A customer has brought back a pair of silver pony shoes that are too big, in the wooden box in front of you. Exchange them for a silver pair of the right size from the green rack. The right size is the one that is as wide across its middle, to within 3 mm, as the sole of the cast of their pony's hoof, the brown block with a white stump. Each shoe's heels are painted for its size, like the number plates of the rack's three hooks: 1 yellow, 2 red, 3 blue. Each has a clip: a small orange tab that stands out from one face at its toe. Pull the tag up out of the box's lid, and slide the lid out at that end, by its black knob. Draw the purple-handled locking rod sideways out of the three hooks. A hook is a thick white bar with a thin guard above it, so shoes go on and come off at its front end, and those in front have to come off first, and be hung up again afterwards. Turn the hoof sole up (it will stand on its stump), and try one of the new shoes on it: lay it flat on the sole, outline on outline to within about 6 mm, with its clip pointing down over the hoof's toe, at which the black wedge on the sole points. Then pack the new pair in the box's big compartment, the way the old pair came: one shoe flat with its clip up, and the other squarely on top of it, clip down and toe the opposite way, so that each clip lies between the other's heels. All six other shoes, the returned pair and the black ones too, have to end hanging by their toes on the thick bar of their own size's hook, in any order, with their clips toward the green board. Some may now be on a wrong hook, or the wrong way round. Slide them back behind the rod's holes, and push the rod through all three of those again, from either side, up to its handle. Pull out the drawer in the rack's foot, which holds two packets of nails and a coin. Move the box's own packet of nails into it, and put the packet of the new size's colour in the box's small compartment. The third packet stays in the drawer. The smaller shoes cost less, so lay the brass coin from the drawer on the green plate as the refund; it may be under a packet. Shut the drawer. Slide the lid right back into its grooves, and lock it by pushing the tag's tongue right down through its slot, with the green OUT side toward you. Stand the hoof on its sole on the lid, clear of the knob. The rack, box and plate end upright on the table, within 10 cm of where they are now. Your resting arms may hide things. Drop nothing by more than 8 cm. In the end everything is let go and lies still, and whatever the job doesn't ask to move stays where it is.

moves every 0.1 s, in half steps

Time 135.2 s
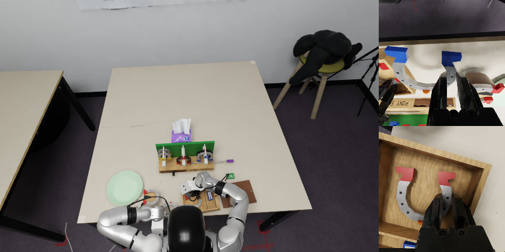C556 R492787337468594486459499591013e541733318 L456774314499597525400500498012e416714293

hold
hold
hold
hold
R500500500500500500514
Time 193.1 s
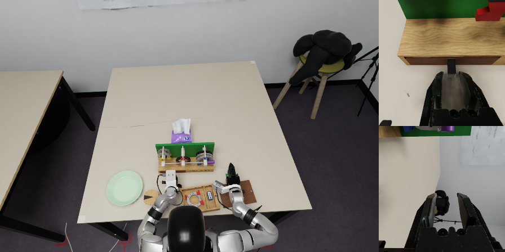C556 R541755366498510599500400510030e567739286 L467783364497557582600500503023e441764293

L498516524
L500512520
L500506511
L498502507
L498498504
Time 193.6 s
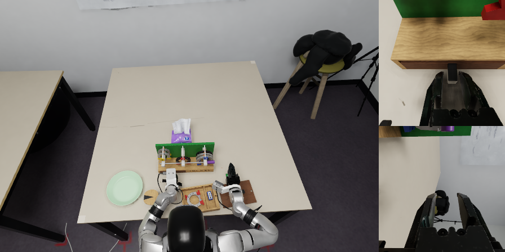C556 R541755366498510599500400510030e567739286 L467786367497557582600500503023e442763294

L498498504
L500496503
L500496503
L500498503500502500477
L499498501500502500477
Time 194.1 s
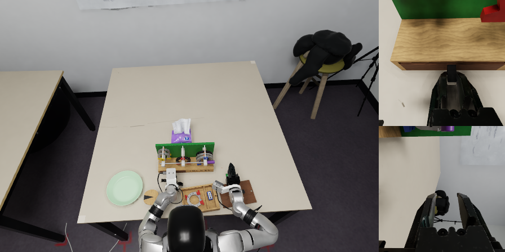C556 R541755366498510599500400510030e567739286 L467786367497557582600500503012e442763294

L499500501500500500489
L499500501500500500489
L499500501500500500489
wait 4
L498500480
L500500459
L501500443
